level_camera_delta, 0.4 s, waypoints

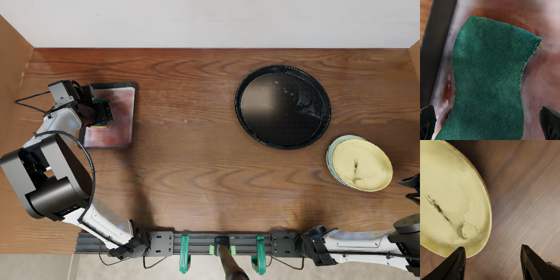R 559 663 91, -12 97 20, 48 23 -85, 42. L -407 740 365, -13 88 45, 96 0 28, 80. Camera 789, 0 94 34, 100 0 0

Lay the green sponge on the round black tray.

R500500500500500500501 L494532524502502500499
